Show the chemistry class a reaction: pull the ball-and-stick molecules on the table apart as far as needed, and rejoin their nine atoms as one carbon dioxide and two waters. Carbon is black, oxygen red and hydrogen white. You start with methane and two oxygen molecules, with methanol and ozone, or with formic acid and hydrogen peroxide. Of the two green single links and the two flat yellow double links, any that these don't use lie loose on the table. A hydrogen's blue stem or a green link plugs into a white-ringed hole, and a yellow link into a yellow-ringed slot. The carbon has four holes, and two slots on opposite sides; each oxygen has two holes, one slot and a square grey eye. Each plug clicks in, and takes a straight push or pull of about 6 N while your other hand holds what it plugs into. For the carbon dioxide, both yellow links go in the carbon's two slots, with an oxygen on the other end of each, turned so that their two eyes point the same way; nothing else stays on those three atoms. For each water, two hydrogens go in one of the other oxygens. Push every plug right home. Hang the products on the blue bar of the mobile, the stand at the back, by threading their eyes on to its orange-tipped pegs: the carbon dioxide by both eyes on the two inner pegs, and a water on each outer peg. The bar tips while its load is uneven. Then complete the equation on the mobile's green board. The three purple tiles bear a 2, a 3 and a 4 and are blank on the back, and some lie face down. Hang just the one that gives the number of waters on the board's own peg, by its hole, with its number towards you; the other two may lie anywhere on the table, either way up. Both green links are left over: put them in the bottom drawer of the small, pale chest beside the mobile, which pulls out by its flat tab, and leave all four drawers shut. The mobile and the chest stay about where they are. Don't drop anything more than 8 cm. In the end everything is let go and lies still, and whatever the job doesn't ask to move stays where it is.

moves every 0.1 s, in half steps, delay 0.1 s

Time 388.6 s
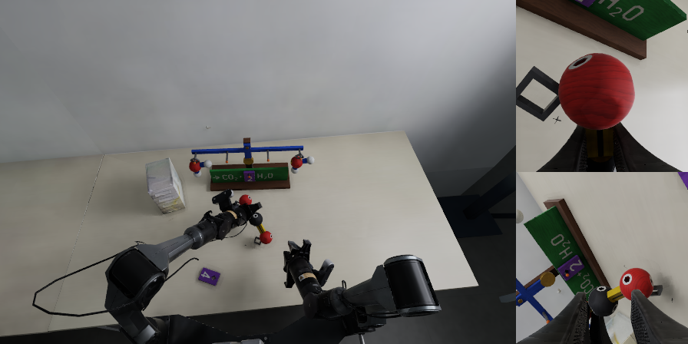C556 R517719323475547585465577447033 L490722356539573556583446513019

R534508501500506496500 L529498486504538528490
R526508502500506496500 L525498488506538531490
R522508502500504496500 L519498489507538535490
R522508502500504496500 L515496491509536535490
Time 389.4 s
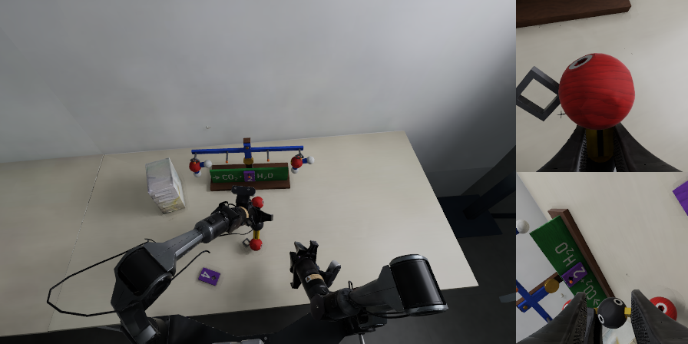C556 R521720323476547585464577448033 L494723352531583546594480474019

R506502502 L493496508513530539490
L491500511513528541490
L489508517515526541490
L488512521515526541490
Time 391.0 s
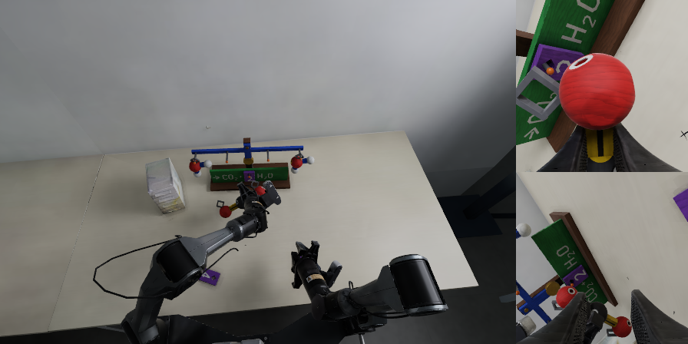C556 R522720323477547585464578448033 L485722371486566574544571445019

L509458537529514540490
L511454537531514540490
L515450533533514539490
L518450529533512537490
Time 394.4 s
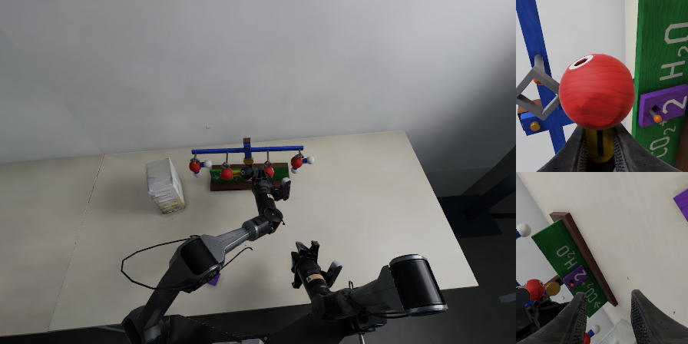C556 R522720323477547585464578448033 L490707388482526595499596474019

L507504513
L505504514
L505504516
L505504516
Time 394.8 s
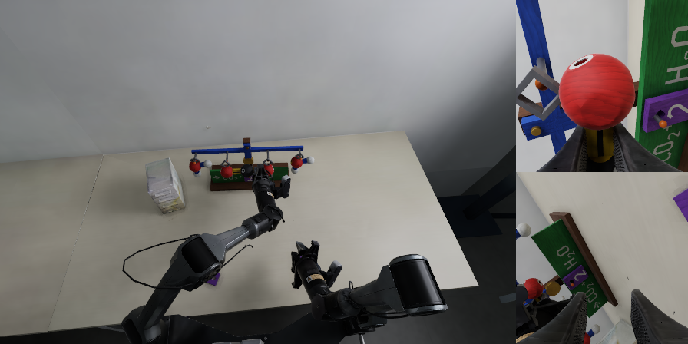C556 R522720323477547585464578448033 L490707391483525595500597474019

L507506517
L507506515
L505506516
L503506512
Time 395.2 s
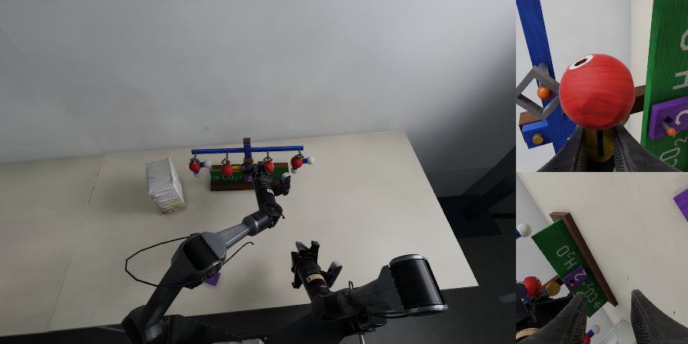C556 R522720323477547585464578448033 L491707393483525595499597474019

L503506514
L503506516
L503506518
L503506514
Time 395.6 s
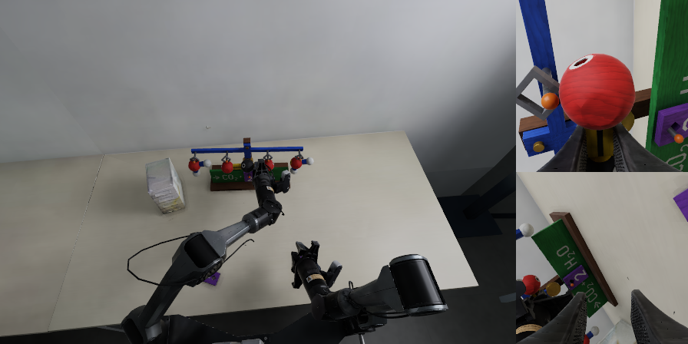C556 R522720323477547585464578448033 L491707396483525595499597475019

L504514506496502496490
L506520502496502496490
L506524500496502496490
L506520498496502496490
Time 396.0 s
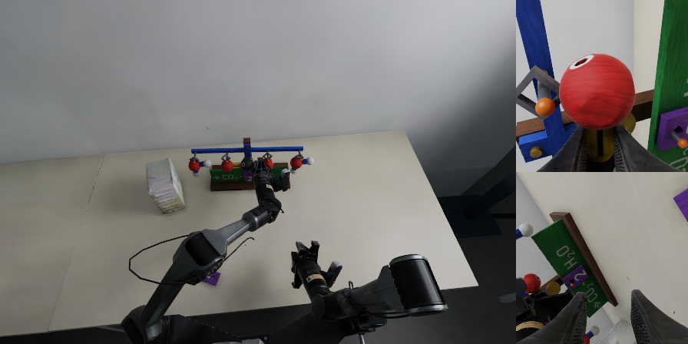C556 R522720323477547585464578448033 L490708397483525595499597474019

L506512498
L506508498
L506508498
L506508498
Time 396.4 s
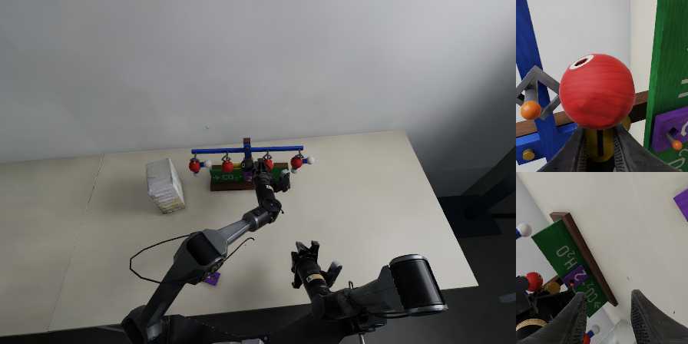C556 R522720323477547585464578448033 L490709397483526595499596474019

L506508498
L506508498
L502506498
L500506498
L500506498
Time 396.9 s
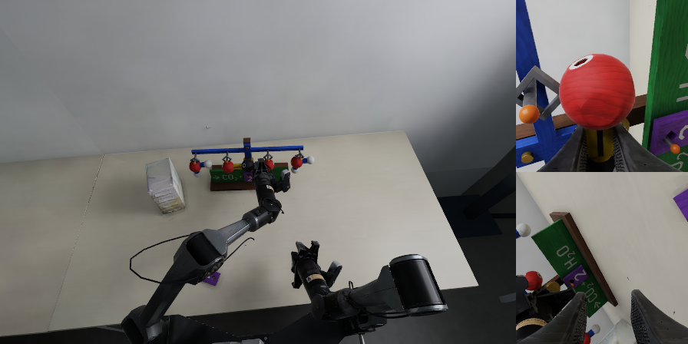C556 R522720323477547585464578448033 L491709397484526595500596474019

L500504498
hold
hold
hold
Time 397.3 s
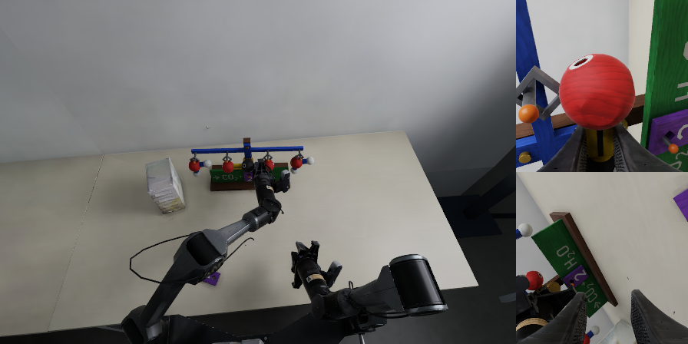C556 R522720323477547585464578448033 L491710397484526595500596473019

hold
L502500500500500500516
L500498500500500500516
L501498490500500500512
L504494480
L506490454
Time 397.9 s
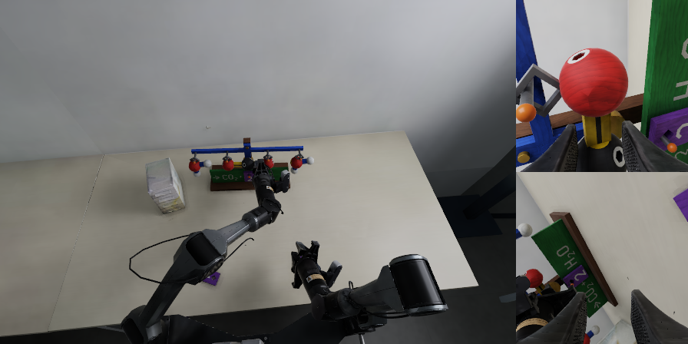C556 R522720323477547585464578448033 L491710397484527595500596473033

L509486438
L506486446
L504486454
L499488460
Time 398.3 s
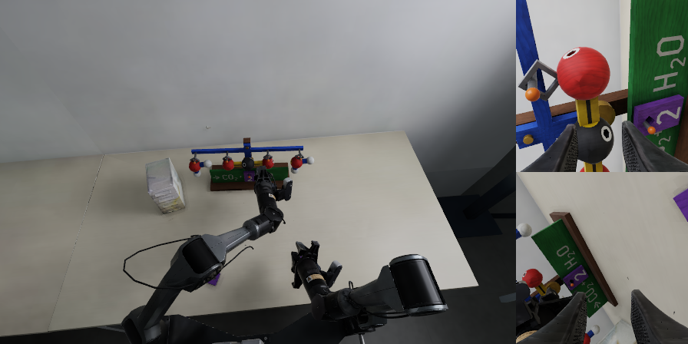C556 R522720323477547585464578448033 L493709388486528595500596472033

L495490461
L495490465
L494490471
L496490480
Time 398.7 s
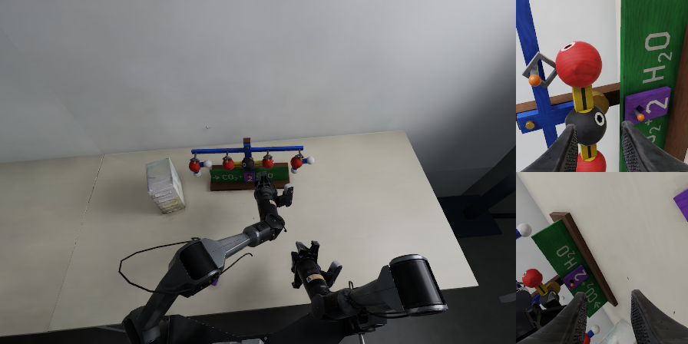C556 R522720323477547585464578448033 L493709383485528595500596472033

L495490484
L495490484
L495490482
L495492482
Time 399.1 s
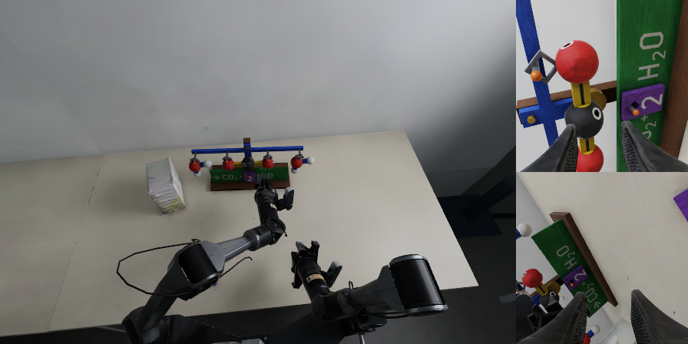C556 R522720323477547585464578448033 L493708379485528595500596472033

L495492486
L495492492
L494492496
L494492498
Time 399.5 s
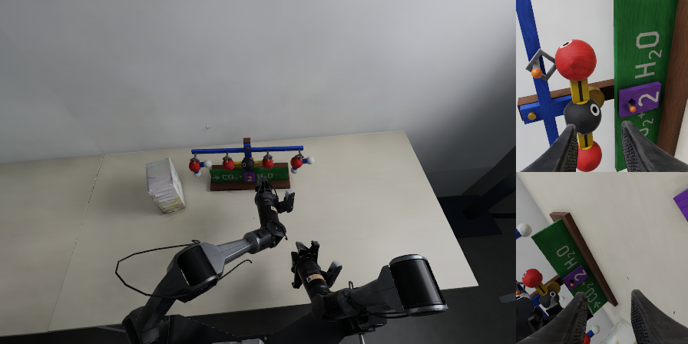C556 R522720323477547585464578448033 L493708378485528595500596472033

L494492498
L494492498
L496496500
L498498500
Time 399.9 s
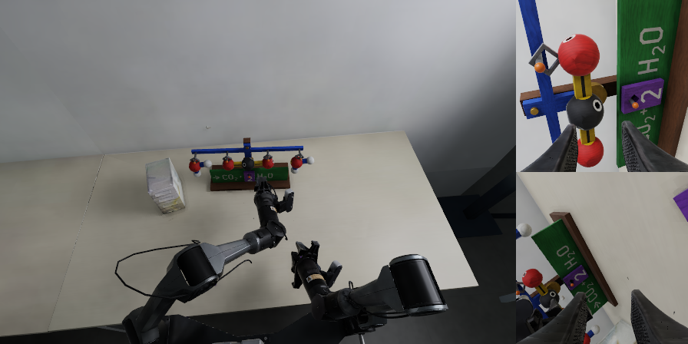C556 R522720323477547585464578448033 L492708378484527595500596473033

hold
hold
hold
hold
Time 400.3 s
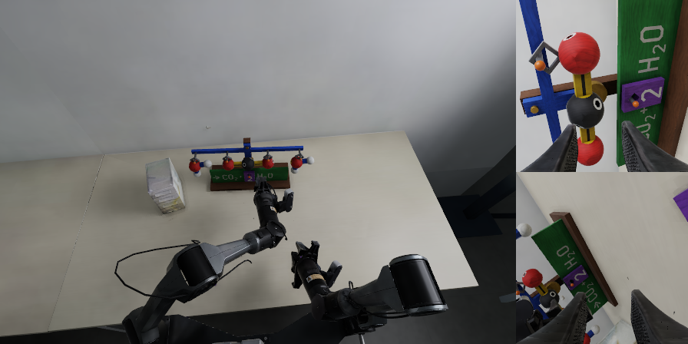C556 R522720323477547585464578448033 L492708377483527595500596473033

hold
hold
hold
hold
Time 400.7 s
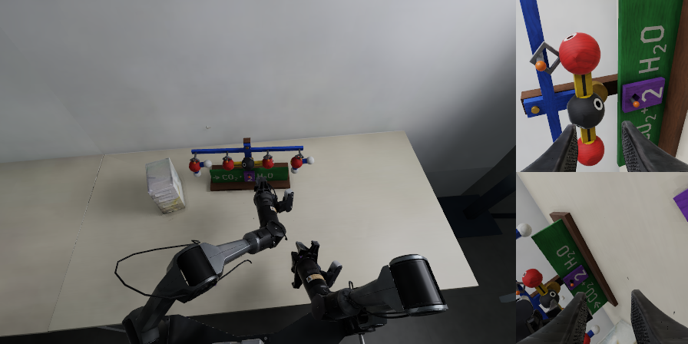C556 R522720323477547585464578448033 L492707378483526595500596473033

hold
hold
hold
hold
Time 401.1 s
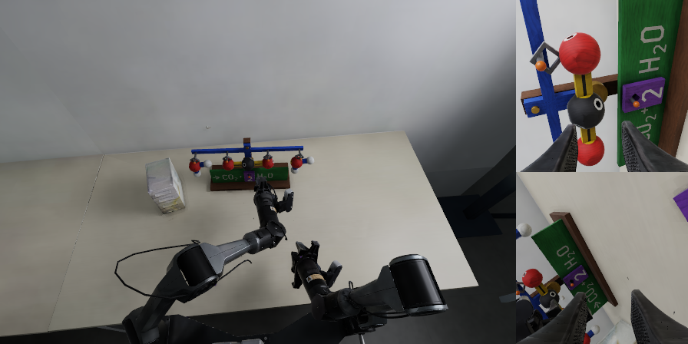C556 R522720323477547585464578448033 L492707378483526595500596473033

done
